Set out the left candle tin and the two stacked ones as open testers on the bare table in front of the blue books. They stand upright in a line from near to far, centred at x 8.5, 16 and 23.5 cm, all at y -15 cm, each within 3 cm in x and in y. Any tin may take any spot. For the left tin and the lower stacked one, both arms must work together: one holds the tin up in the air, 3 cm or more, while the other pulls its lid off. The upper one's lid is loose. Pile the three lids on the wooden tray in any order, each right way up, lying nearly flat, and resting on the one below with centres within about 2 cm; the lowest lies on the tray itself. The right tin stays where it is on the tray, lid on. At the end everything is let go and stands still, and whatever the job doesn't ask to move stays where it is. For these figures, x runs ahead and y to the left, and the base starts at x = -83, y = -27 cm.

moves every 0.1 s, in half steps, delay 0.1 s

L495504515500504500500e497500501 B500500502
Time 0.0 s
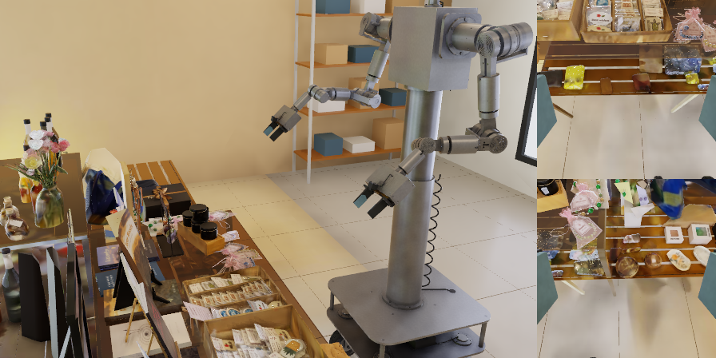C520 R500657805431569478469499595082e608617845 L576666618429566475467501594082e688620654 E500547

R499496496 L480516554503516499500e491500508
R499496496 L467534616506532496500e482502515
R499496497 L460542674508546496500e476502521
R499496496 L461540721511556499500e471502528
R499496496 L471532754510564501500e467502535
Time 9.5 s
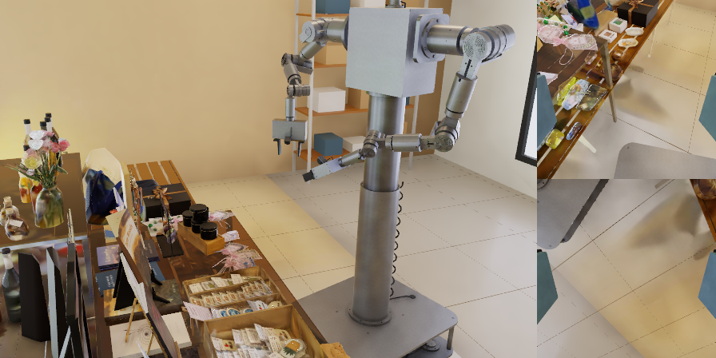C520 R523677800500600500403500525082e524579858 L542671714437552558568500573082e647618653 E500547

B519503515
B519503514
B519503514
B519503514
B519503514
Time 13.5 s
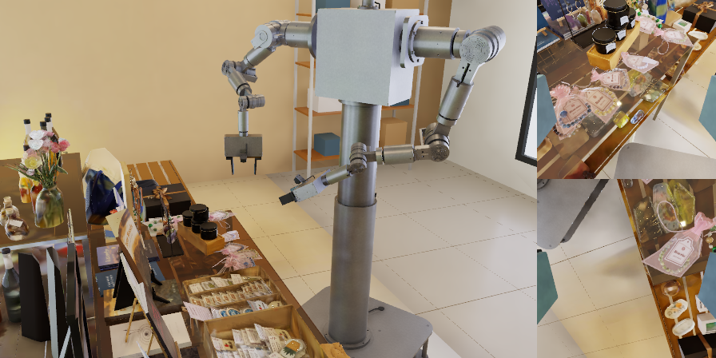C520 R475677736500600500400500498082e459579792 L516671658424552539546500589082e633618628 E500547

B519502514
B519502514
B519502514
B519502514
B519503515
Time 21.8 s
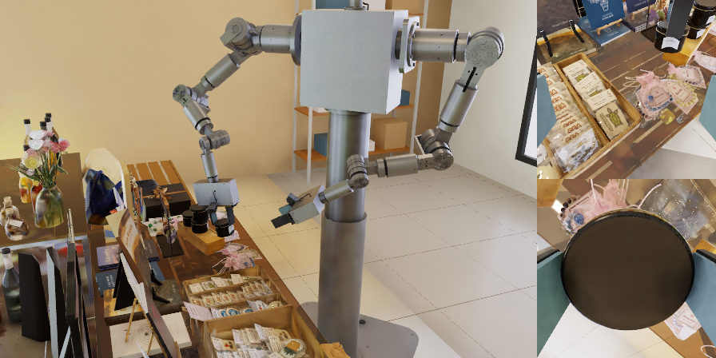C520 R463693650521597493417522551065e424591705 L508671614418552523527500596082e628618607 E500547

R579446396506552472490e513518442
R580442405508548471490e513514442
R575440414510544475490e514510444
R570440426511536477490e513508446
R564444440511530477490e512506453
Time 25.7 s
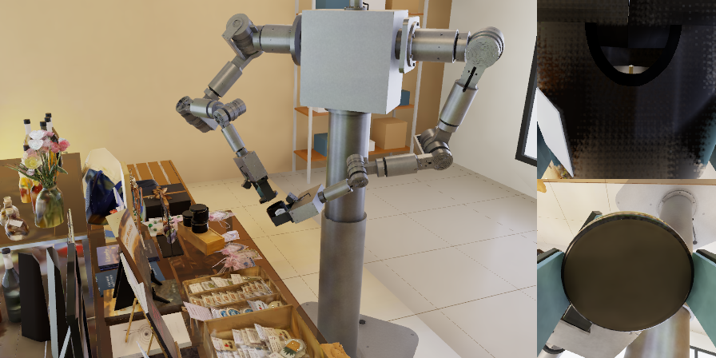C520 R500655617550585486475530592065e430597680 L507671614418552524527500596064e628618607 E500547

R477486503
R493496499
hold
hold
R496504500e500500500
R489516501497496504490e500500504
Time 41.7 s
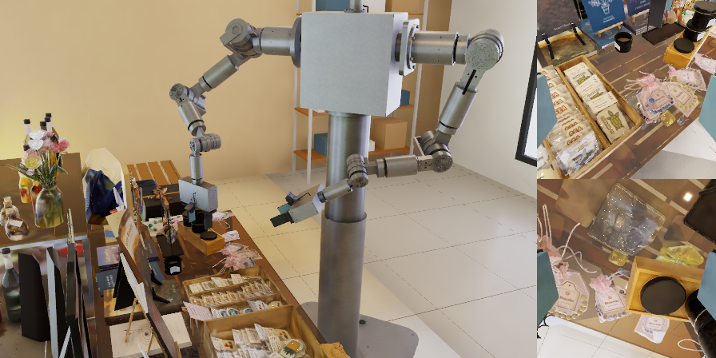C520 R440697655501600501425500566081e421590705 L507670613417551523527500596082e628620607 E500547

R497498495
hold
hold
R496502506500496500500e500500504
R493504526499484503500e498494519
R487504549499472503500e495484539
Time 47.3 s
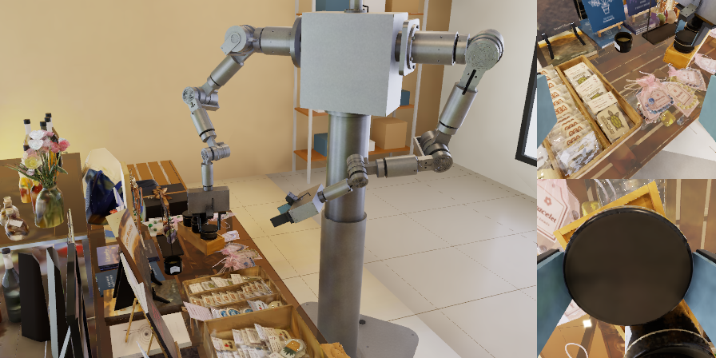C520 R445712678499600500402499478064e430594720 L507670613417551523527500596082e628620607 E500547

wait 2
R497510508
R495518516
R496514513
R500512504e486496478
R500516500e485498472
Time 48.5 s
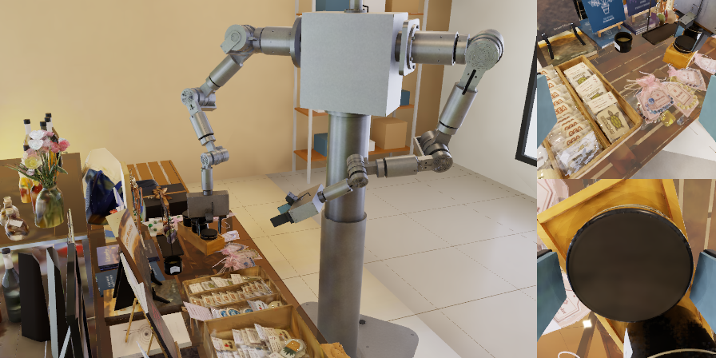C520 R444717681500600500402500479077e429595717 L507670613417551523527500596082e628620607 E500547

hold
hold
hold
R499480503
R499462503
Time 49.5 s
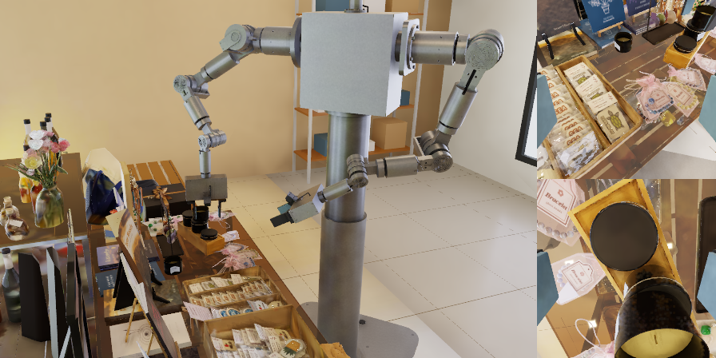C520 R442700684500600499401500485081e421582723 L507670613417551523527500596082e628620607 E500547

R475466557502530499500
R475470549501526502500
R481476541501522502500
R489488523500512500500
R497496508
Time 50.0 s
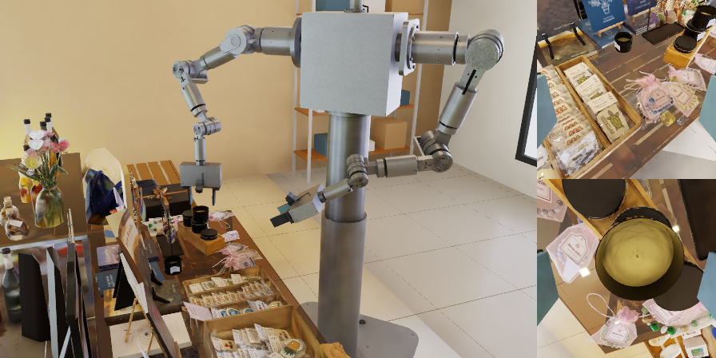C520 R437693696500600500400500509081e419571732 L507670613417551523527500596082e628620607 E500547

hold
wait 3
R496512500
R491524500
R490528498
R495516498
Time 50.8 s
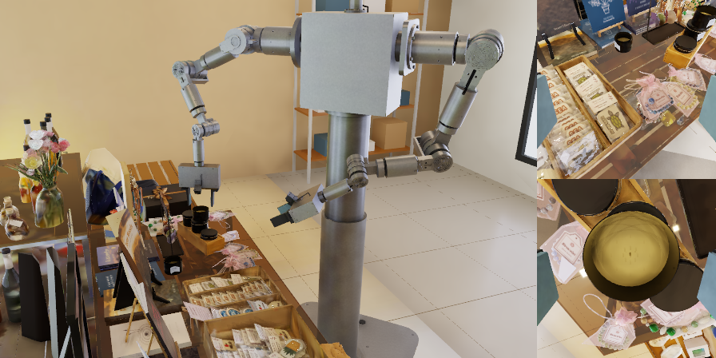C520 R435696696500600500400500510081e420572732 L507670613417551523527500596082e628620607 E500547

R499516498
R500524500
R500528500
R500520500
R502510499
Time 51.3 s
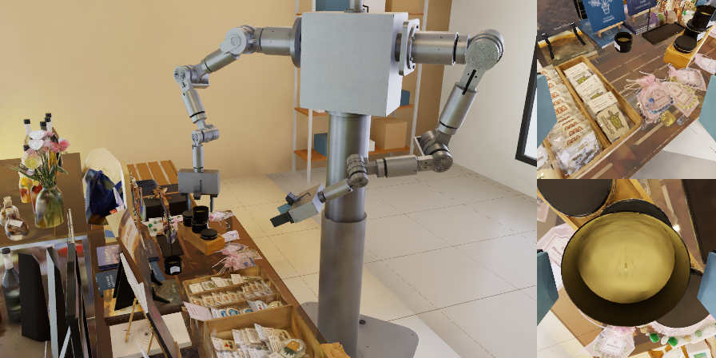C520 R435701696500600500400500510081e421576730 L507670613417551523527500596082e628620607 E500547

R502504499500500500472
R502502499500500500472
R500502500500500500486
R500502500500500500491
R500500500500500500491
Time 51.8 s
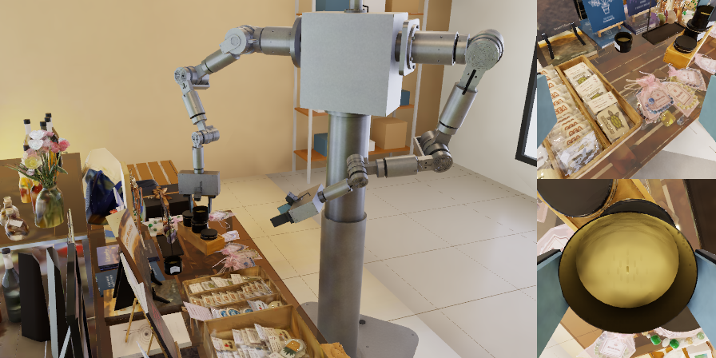C520 R435702696500600500400500510063e421577730 L507670613417551523527500596082e628620607 E500547

R500500500500500500491
R500492500
R500484500
R505478479500508500490
R509474460500516500490
R514466439500522500490
R516460431500526500490
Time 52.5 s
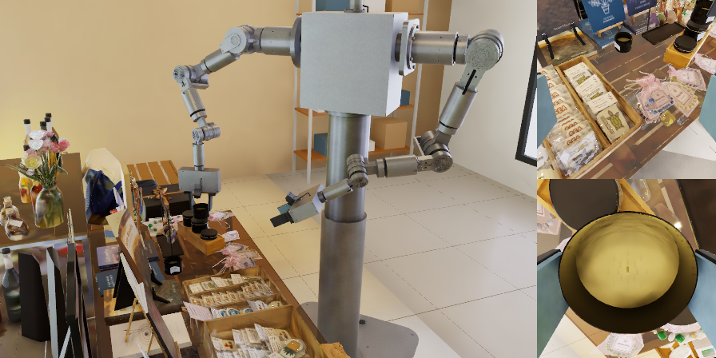C520 R436697691500600501402500518063e420576729 L507670613417551523527500596082e628620607 E500547

R516462431497524499490
R514464439498520501490
R509480464500512500490
R504496487
hold
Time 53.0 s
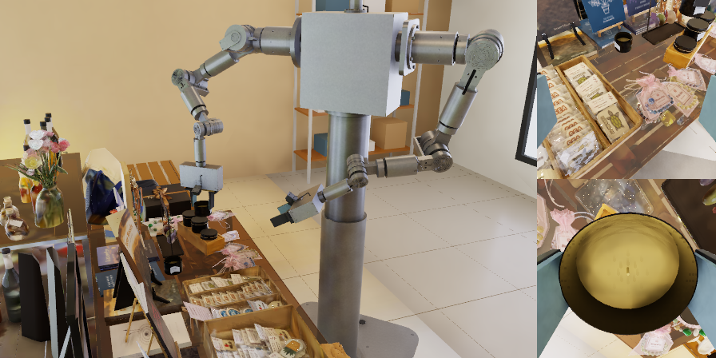C520 R440689678500600500406500535063e420579725 L507670613417551523527500596082e628620607 E500547

hold
hold
R498506496e501504497
R493522486500506500490e505518488
R487542471501512502490e512536476
R484556456499518503490e518550461
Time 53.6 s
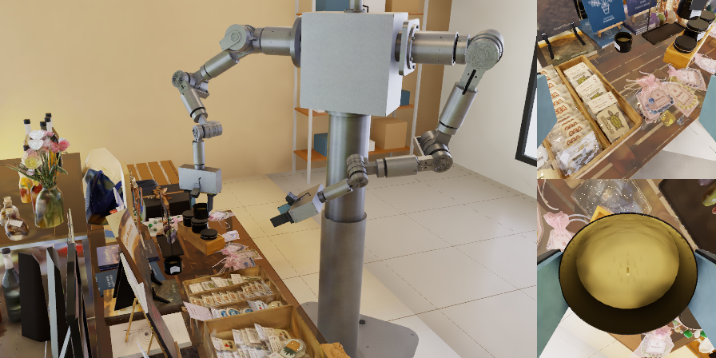C520 R438692676499600501407499538063e421582722 L507670613417551523527500596082e628620607 E500547

R484566443498522501490e525558451
R486570433500524500490e530562440
R489568422500526500490e533562429
R495562420497528499490e536556425
R500554421497526499490e537548427
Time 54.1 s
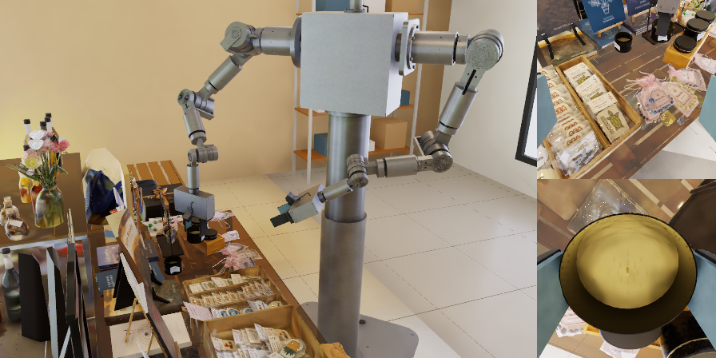C520 R434710661499600501418498557063e428596708 L507670613417551523527500596082e628620607 E500547

R504544428499524498490e538540429
R506532436499520498490e533530438
R506522450499514498490e525520453
R504512469499508498490e517512471
R503504487e506504490
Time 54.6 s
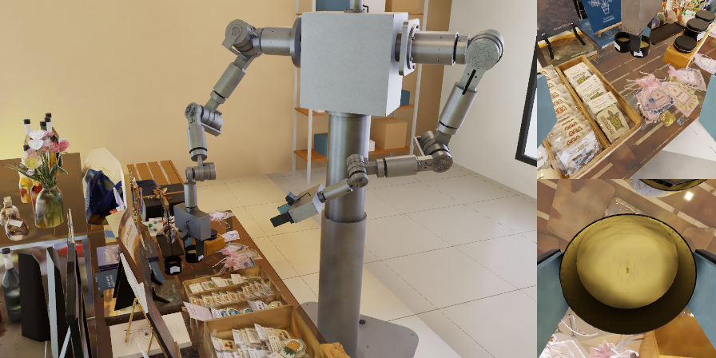C520 R434719646500600501430500571063e436605693 L507670613417551523527500596082e628620607 E500547

hold
hold
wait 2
R495512498
R490522498
R496524497
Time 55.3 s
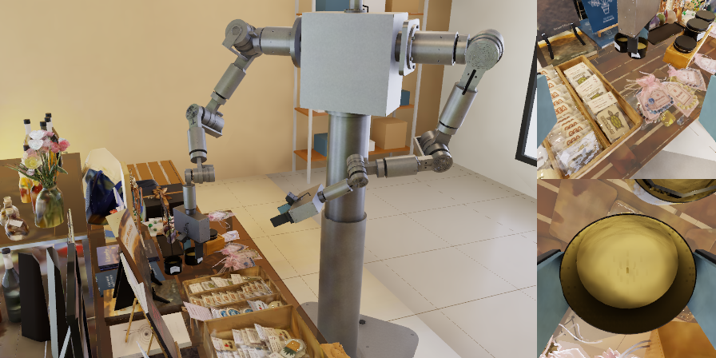C520 R434721644500600500431500572063e437606691 L507670613417551523527500596082e628620607 E500547

R499524498
R502518499
R502510499
R500504500500500500519
R500502500500500500519
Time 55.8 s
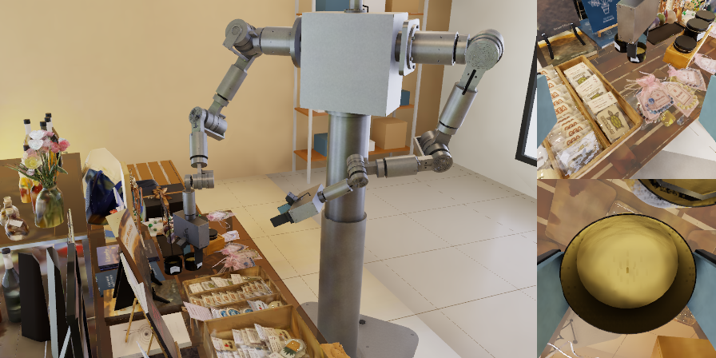C520 R433725644500600500431500572067e440607688 L507670613417551523527500596082e628620607 E500547

R500500500500500500510
hold
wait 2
R500482500
R500460500
R506454524501490502500
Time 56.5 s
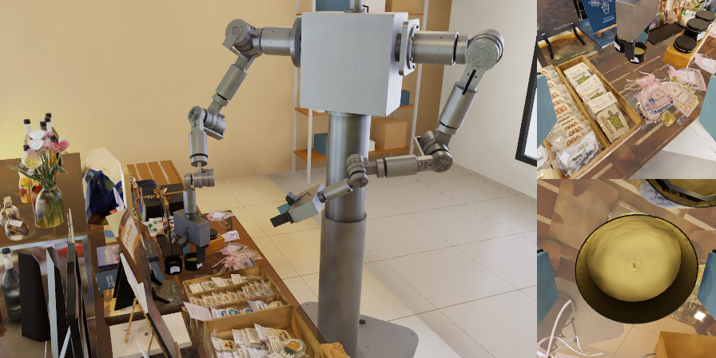C520 R434722643501600500430501572081e438606690 L507670613417551523527500596082e628620607 E500547

R512454545498480501500
R518448565500474500500
R520440575501470502500
R520442570500470500500
R518446565502474499500
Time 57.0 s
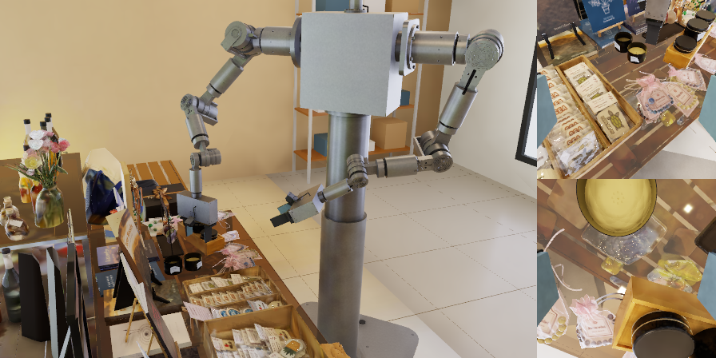C520 R439708656500600499416500555081e430599706 L507670613417551523527500596082e628620607 E500547

R508470538502486499500
R502494513
hold
hold
R493504517499492503500e497494513
R481510564497474504500e492474542
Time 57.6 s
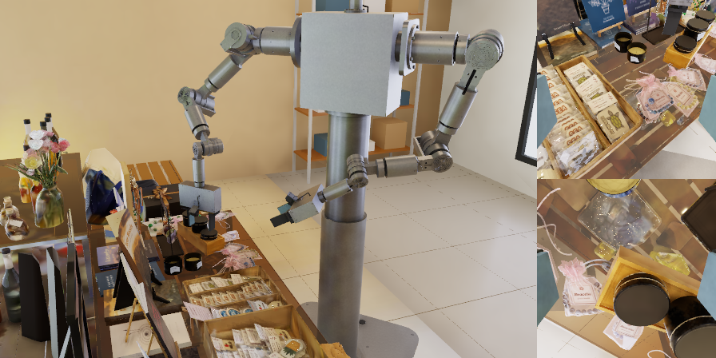C520 R440703663500600500411500546081e426592715 L507670613417551523527500596082e628620607 E500547

R472512617500456504500e485452568
R474504648504444503500e482436574
R487494641505446497500e483434565
R494492598505464497500e489452539
R497496542502486499500e495480516
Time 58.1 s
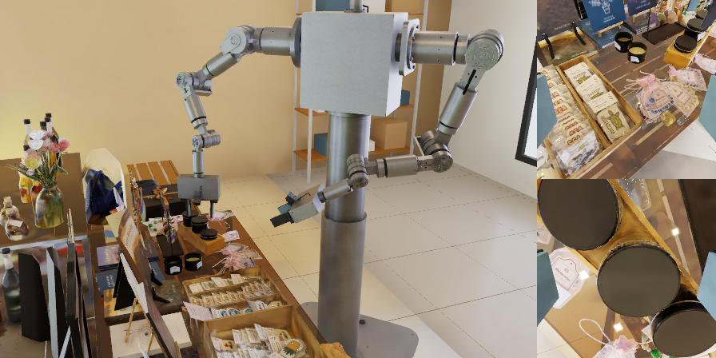C520 R435703692499600500400499506081e423581728 L507670613417551523527500596082e628620607 E500547

R498498510
hold
hold
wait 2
R497512499
R492524497
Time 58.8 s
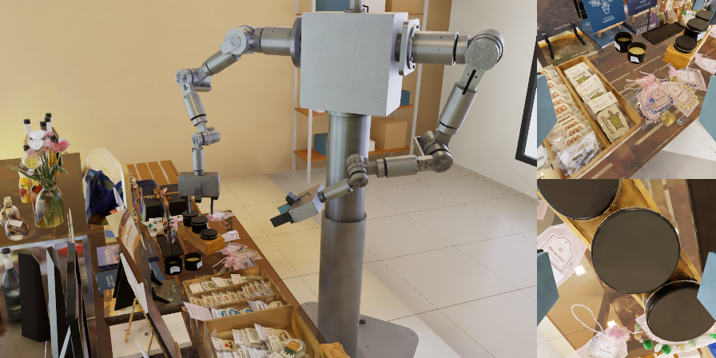C520 R435703695500600500400500503081e423579730 L507670613417551523527500596082e628620607 E500547

R492524497
R496524497
R501526497
R502524499
R502516499
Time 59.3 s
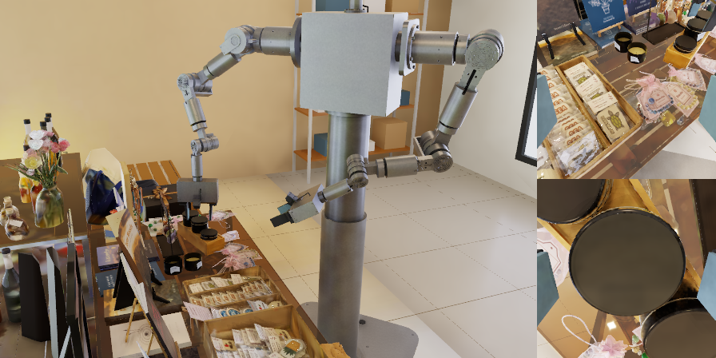C520 R433710695500600500400500503081e424583728 L507670613417551523527500596082e628620607 E500547

R502508499
R502504499500500500475
R500502500500500500475
R499500498500500500487
R500500500500500500492
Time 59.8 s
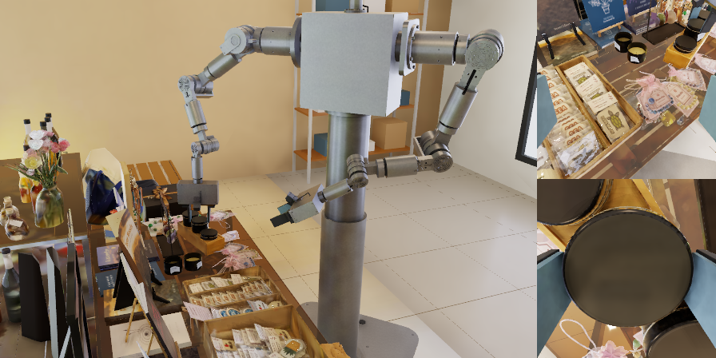C520 R434711695500600500400500503064e425584727 L507670613417551523527500596082e628620607 E500547

R500500500500500500492
R500500500500500500492
R500494500
R500486500
R502470499501506497490
R501460497502512495490
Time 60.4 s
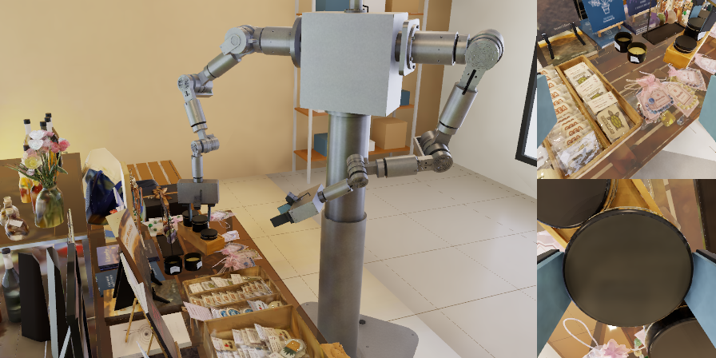C520 R434709694501600500400501503064e424583728 L507670613417551523527500596082e628620607 E500547

R500454496504512494490
R500450496502514495490
R498470496501508497490
R497494499
R501502502
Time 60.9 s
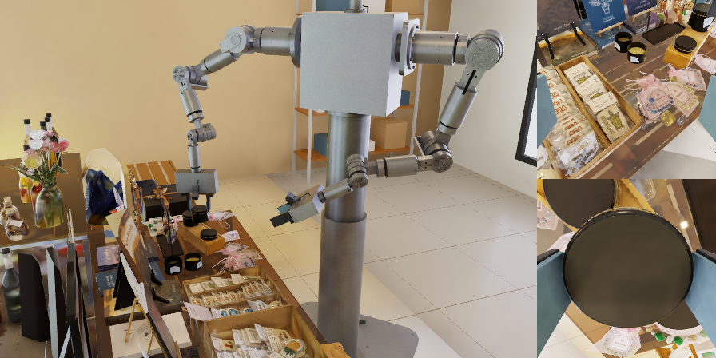C520 R435699694505600501401505513064e420576729 L507670613417551523527500596082e628620607 E500547

hold
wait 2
R504500491499504498490e502502499
R515502468496516497490e503512492
R532504439495528494490e505526479
R547502408495538489490e508540467
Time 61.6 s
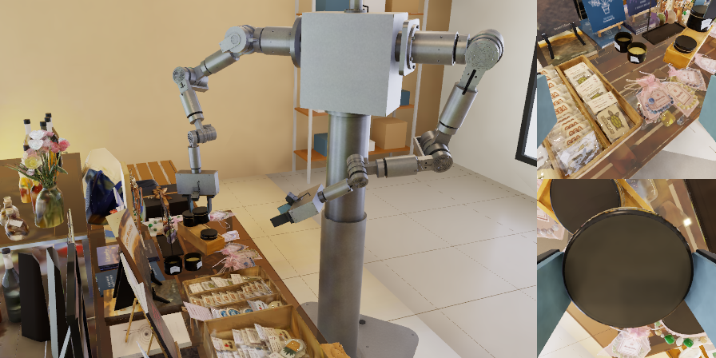C520 R437700689506600500403506522064e420578727 L507670613417551523527500596082e628620607 E500547

R562496383494548485490e510548454
R576488362494554480490e511552443
R589476353497556477490e515552432
R600462348499554471490e516550422
R607448349501550470490e515544416
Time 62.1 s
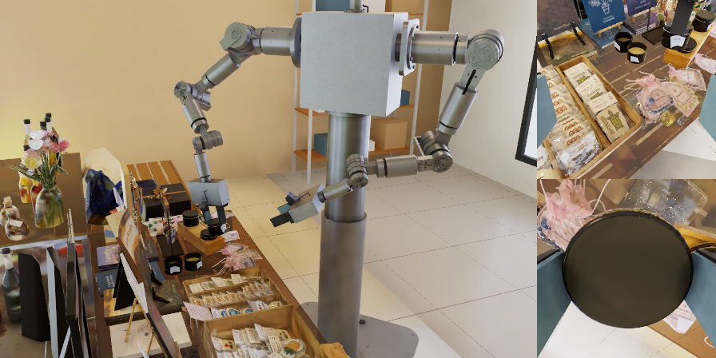C520 R456696657521597491427522564064e423590713 L507670613417551523527500596082e628620607 E500547

R609436357505546470490e518536412
R608428373507540470490e518528412
R602422392508532471490e516520418
R590426413510524475490e515512425
R575434432508518480490e515508436
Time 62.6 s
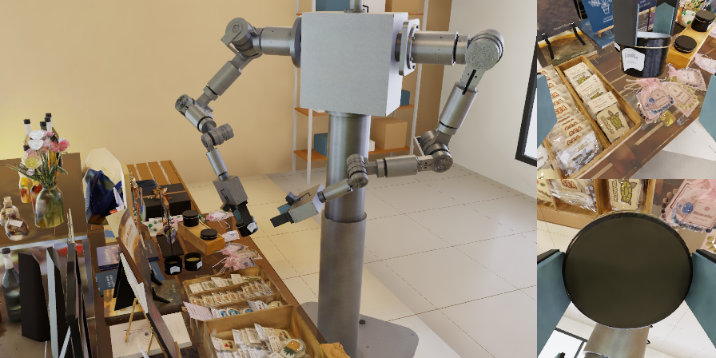C520 R484679625542589486465531588064e428598692 L507670613417551523527500596082e628620607 E500547

R555448454506512486490e512504453
R534470474504506491490e506502472
R512488489e503500487
R503498496
hold
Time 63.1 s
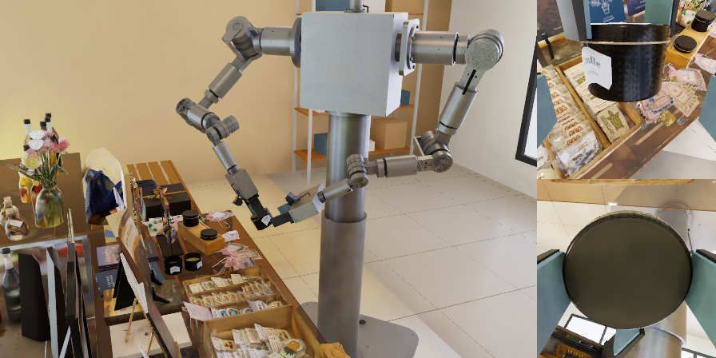C520 R494670616550586486475530592064e430599682 L507670613417551523527500596082e628620607 E500547

hold
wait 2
R515490499e504504494
R550468492e516508478
R572452488e525512465
R560458490e522510468
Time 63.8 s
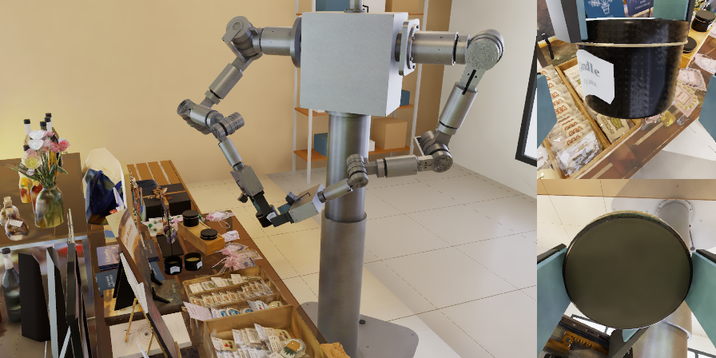C520 R500666616549586487475529593064e431600680 L507670613417551523527500596082e628620607 E500547

R527480495e511504486
R505496497
hold
hold
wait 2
L500500500500500500472
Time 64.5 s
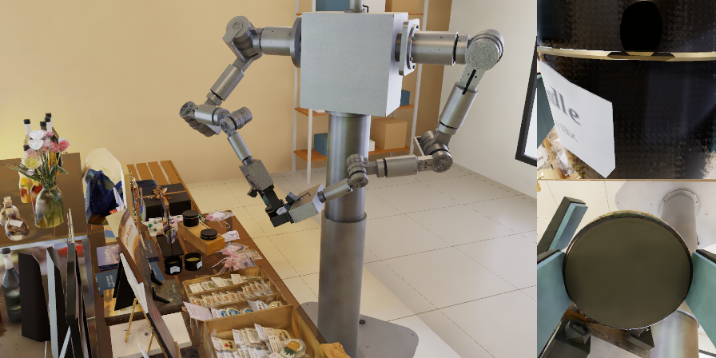C520 R505662615550586486475529592064e434601677 L507670613417551523527500596082e628620607 E500547

L500500500500500500472
L500500500500500500486
L500500500500500500491
L500500500500500500491
L500500500500500500491
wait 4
R496494502
R493486504
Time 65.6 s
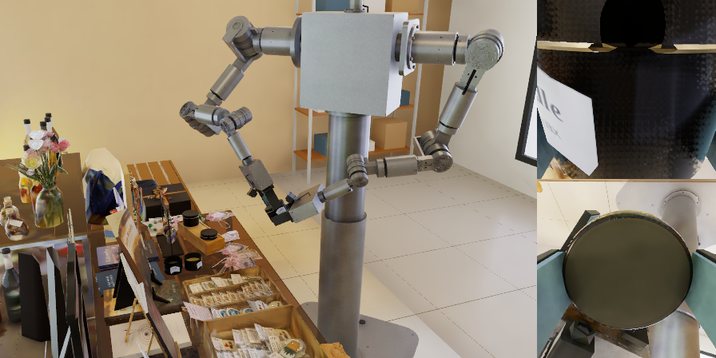C520 R505661614550586486475530592064e434600677 L507670614417551524527500596063e628620607 E500547

R488478504
R486474503
R474470507
R462470508
R460472509
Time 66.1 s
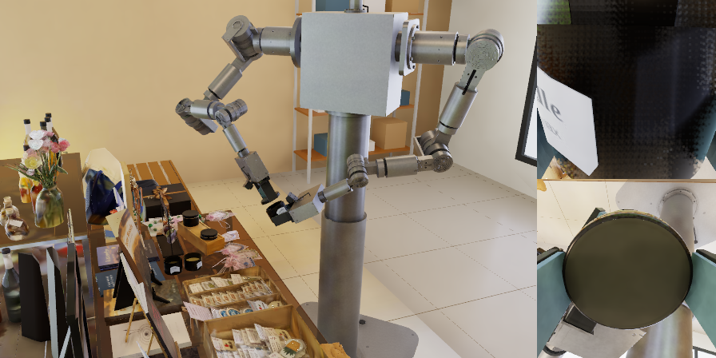C520 R501655616550585486475530592064e430598678 L507671614418552524527499596063e628620608 E500547

R462474508
R476486506
R491498500e501504506
Re506508504
hold
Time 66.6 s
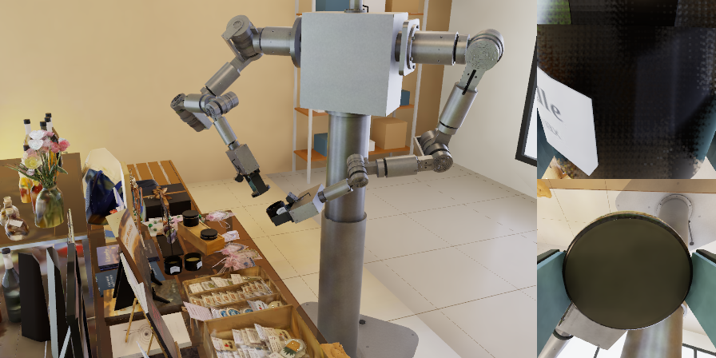C520 R495650617550586486475530592064e426595681 L507671614418552524527499596063e628620608 E500547

hold
hold
R492514502499500503490e502504508
R469548509496498509490e499506525
R441590526492492520490e500508547
R410628553493484530490e500508565
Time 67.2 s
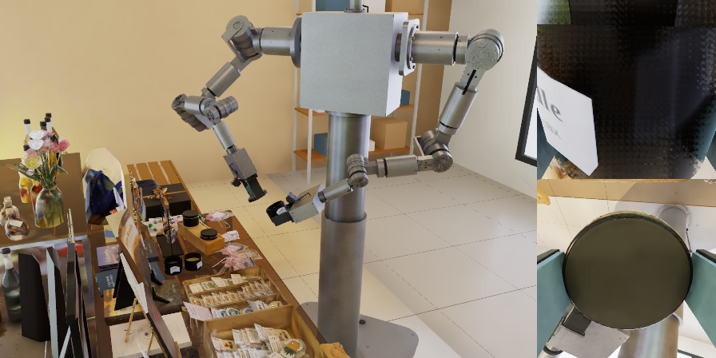C520 R490657618545588484471531590064e426596685 L507671614418552524527499596063e628620608 E500547

R392650587494474537490e500506579
R380656622497464542490e500500588
R379648654502452544490e501494589
R389628674507442539490e502486587
R404602677510438533490e502482578
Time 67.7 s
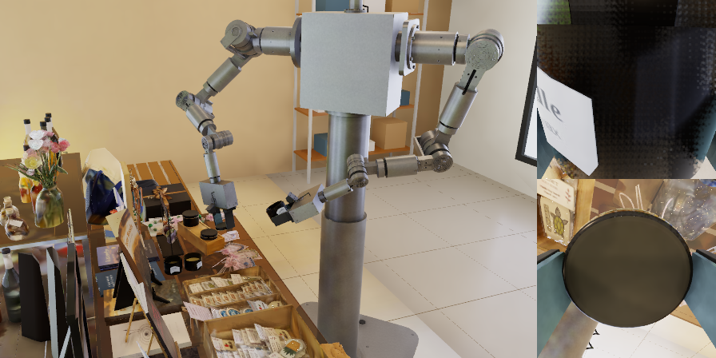C520 R460695646516598489433518572064e426595705 L507671614418552524527499596063e628620608 E500547

R422574663511442526490e500480565
R447548633511454517490e500482547
R470526583507472510490e500488527
R490510532504490503490e501496511
R496502506
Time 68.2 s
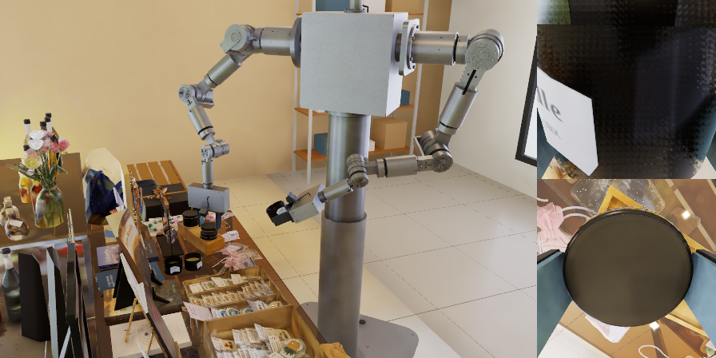C520 R445710678500600500408500539064e426591718 L507671614418552524527499596063e628620608 E500547

hold
hold
hold
R497510508
R497518515
R497512513
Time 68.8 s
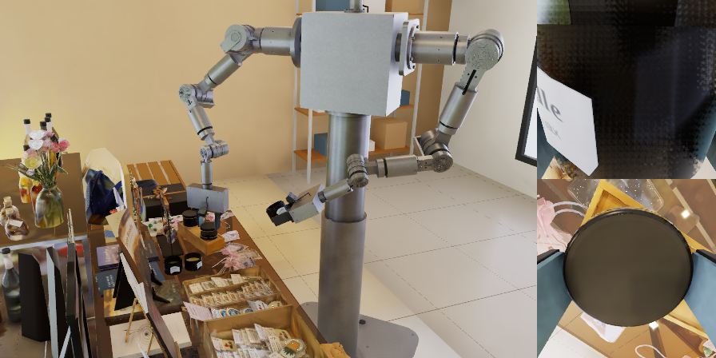C520 R444711679500600500408500539064e427591719 L507671614418552524527499596063e628620608 E500547

R500512504
R500518500
R500516500
R500510500
R500504500500500500518
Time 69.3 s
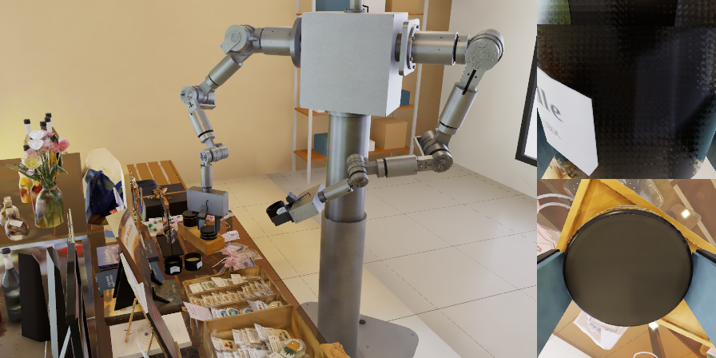C520 R444714680500600500408500539064e428593718 L507671614418552524527499596063e628620608 E500547

R500500500500500500518
R502500499500500500510
hold
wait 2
R503488496
R508476489
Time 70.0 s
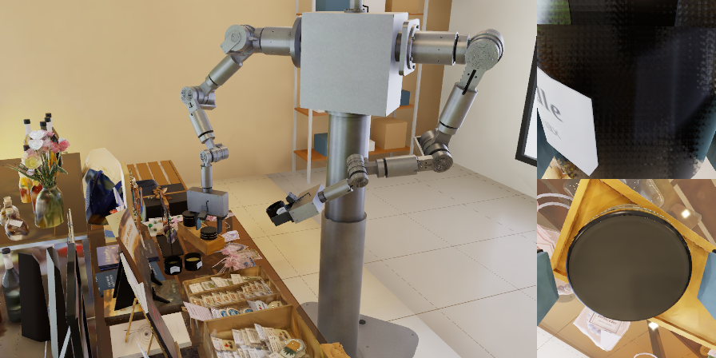C520 R445714680500600500408500539081e428593718 L507671614418552524527499596063e628620608 E500547

R523466470500508496500
R539460453502516490500
R553450437502520486500
R560440424501524484500
R561438422500526482500
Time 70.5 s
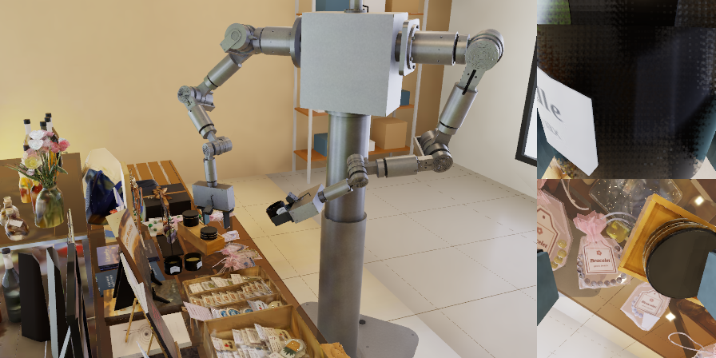C520 R454703670508600502414506550081e426593714 L507671614418552524527499596063e628620608 E500547

R564438422500526482500
R564438422503524483500
R565438420502524481500
R565438420500526482500
R564438422501526484500
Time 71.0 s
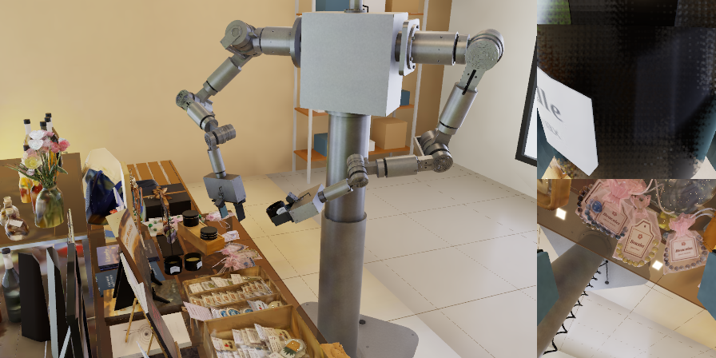C520 R471687650525597500431518570081e426596704 L507671614418552524527499596063e628620608 E500547

R564438422500524482500
R564436422500524482500
R564438422503526483500
R565438422502526481500
R564436422502524481500
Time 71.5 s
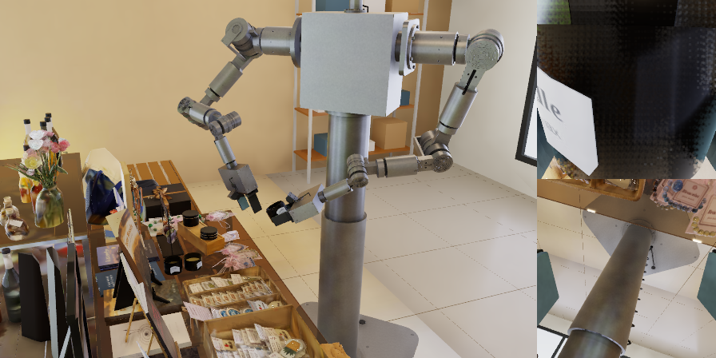C520 R489670630540591493454526585081e430600691 L507671614418552524527499596063e628620608 E500547

R565436424501524484500
R553448437500520487500
R541460452501516488500
R519480477502508495500
R506496495
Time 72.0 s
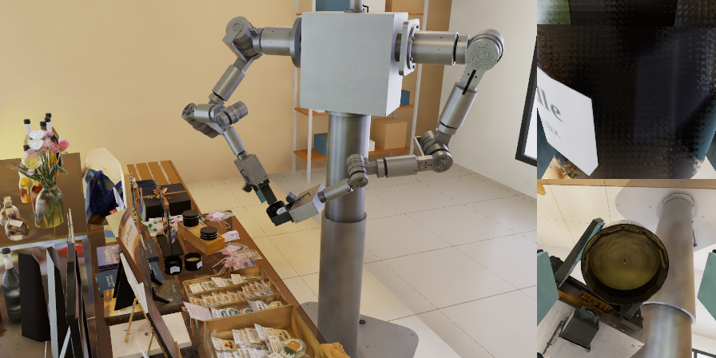C520 R502657614550586486475530592081e435603680 L507671614418552524527499596063e628620608 E500547

hold
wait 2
R509516500e508508503
R529544499e525520505
R535550502e530522505
R521526505e513510504
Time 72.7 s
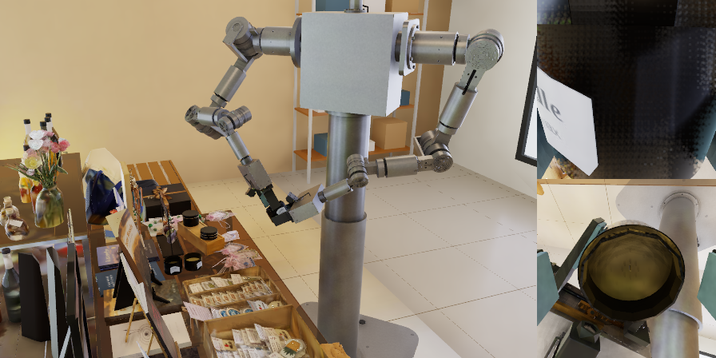C520 R505662614549586486475529592081e438604679 L507671614418552524527499596063e628620608 E500547

R505506502
hold
hold
hold
R500500500500500500472
R500500500499500498472
